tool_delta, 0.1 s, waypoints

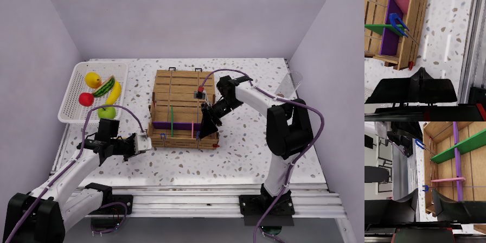R 73 727 369, -82 46 -35, 6 66 75, 41. L -155 786 316, 73 64 24, 17 17 -97, 0. Camera 850, 0 87 50, 100 0 0

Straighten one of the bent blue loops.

R502492501500501498501 L499499500500499500500
